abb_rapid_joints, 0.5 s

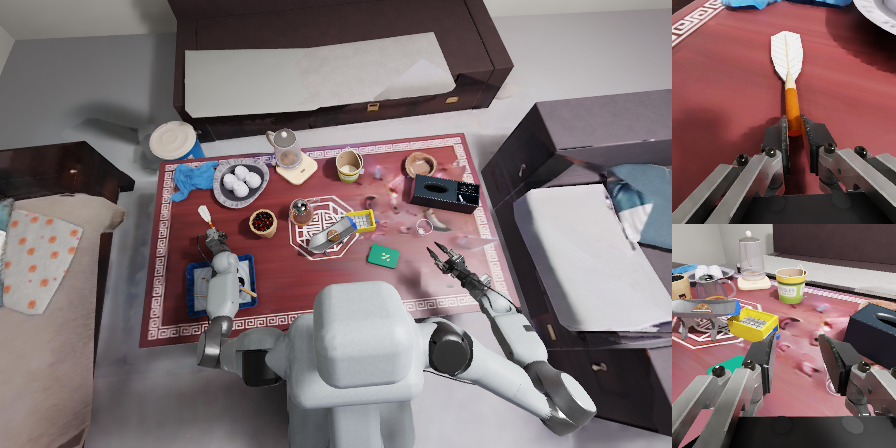R joints -125 33 53 101 53 26 -30, 356 -361 218, 82 50 -27, 52 -85 0, 40. L joints 56 -55 -20 -64 -50 11 -19, 563 574 11, 70 40 -60, 49 -87 0, 11. Camera 0 40 1411, 37 -2 -93, -7 -100 0
T_ROB_R: MoveAbsJ [-124.7,33.2,53.2,101.3,52.8,25.9,-30.4], vmax, fine, tool0;
T_ROB_R: g_MoveTo 39.6;
T_ROB_L: MoveAbsJ [55.9,-55.3,-20.0,-64.1,-50.1,10.7,-19.4], vmax, fine, tool0;
T_ROB_L: g_MoveTo 11.4;

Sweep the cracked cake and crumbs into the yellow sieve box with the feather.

T_ROB_R: MoveAbsJ [-101.8,24.6,36.5,106.9,47.7,14.6,-21.1], vmax, fine, tool0;
T_ROB_R: g_MoveTo 39.9;
T_ROB_L: MoveAbsJ [55.9,-55.3,-20.0,-64.1,-50.1,10.7,-19.3], vmax, fine, tool0;
T_ROB_L: g_MoveTo 0.0;
